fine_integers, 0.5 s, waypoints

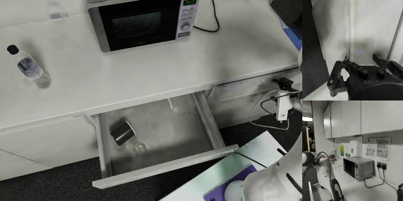R 302 -480 270, 73 -21 -64, 62 -18 76, 88. Camera 170 305 1118, 40 -23 -89, -50 -86 -1
30221,-48025,26957,18880,14206,6585,8780

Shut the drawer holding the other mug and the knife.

25004,-45991,29381,19399,14467,6235,8776
